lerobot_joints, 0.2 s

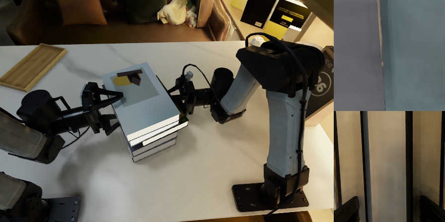R joints 19 125 39 87 -76 91, 290 -40 100, -8 100 0, -1 0 -100, 61. L joints -16 92 10 81 58 -90, 233 93 152, 26 -97 -1, 2 -1 100, 98. Camera -81 -2 567, 58 -7 -81, -8 -100 3
{"right_j1.pos": 18.8, "right_j2.pos": 125.1, "right_j3.pos": 38.5, "right_j4.pos": 86.5, "right_j5.pos": -75.9, "right_j6.pos": 90.6, "right_grip.pos": 62, "left_j1.pos": -16.4, "left_j2.pos": 92.3, "left_j3.pos": 10.0, "left_j4.pos": 80.8, "left_j5.pos": 58.5, "left_j6.pos": -89.7, "left_grip.pos": 100}

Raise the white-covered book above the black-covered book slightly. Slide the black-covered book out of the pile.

{"right_j1.pos": 18.4, "right_j2.pos": 124.9, "right_j3.pos": 38.5, "right_j4.pos": 86.2, "right_j5.pos": -76.3, "right_j6.pos": 90.5, "right_grip.pos": 18, "left_j1.pos": -16.3, "left_j2.pos": 92.7, "left_j3.pos": 9.9, "left_j4.pos": 82.2, "left_j5.pos": 59.1, "left_j6.pos": -90.5, "left_grip.pos": 57}
